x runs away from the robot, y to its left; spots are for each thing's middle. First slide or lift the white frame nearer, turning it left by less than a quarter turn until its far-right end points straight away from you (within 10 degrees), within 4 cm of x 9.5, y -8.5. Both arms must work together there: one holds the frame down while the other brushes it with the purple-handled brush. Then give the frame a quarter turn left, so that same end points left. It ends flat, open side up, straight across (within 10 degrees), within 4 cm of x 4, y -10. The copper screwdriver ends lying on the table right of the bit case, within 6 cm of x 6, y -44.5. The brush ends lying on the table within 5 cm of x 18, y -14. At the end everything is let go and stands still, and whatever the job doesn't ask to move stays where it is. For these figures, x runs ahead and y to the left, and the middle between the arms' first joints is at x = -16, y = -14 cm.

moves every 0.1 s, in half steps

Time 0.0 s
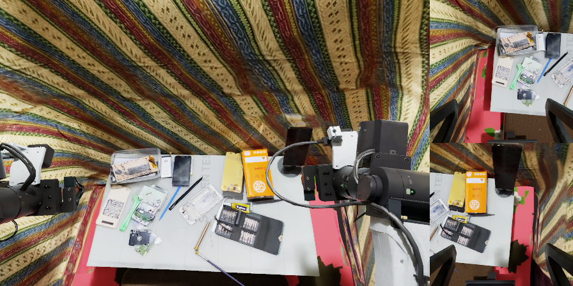C560 R559638309497589546600498509098 L413637302497588548600500506098

L507504498498506499460
L514510494498510501460
L531518488494520500460
L543526484492528500460
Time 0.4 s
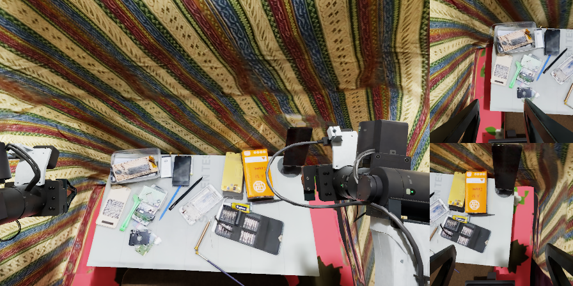C560 R559638309497589546600498509098 L415639302499589546600501501040

L556528475491538502469
L566532470489546501488
L573534466489552501500
L574538464487552500500
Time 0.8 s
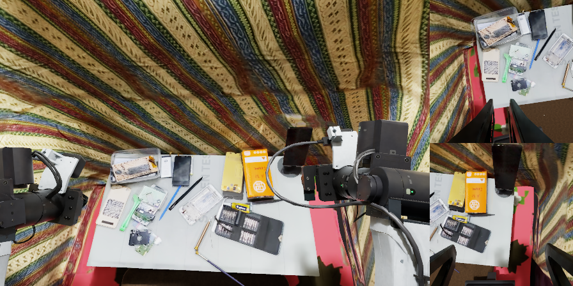C560 R559638309497589546600498509098 L425645299507591540598501479019

L574540462487552502500
L575540460487554502500
L572540461486554504500
L570540461486552504500
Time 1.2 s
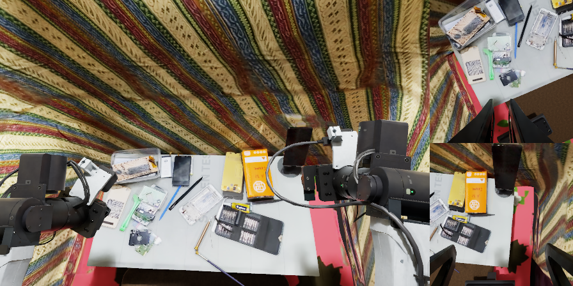C560 R559638309497589546600498509098 L436651294515594531589502454019

L570540461486552504500
L568540460488552507500
L566540461488550507500
L565540465489550507500
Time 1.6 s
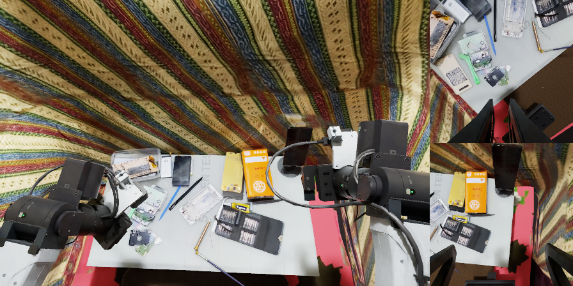C560 R559638309497589546600498509098 L448658289519596520572500431019

L562542469491550510500
L561544470490550512500
L559546470490548514500
L559546472490548514500
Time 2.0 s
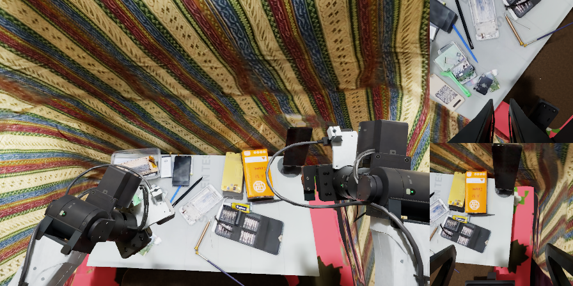C560 R559638309497589546600498509098 L458663284519597512554500416019

L557548471491548516500
L557548471493548517500
L555548471495548517500
L554546473495548515500
